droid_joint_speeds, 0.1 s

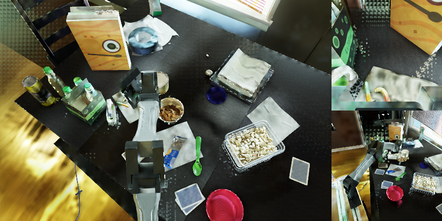R joints 20 157 131 -18 -40 -33, 572 307 30, 30 79 -53, 94 -33 3, 35. Camera 148 1 805, 46 17 -87, 31 -95 -1

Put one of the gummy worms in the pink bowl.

[0.00, -0.02, -0.04, 0.05, 0.01, 0.01, 0.53]
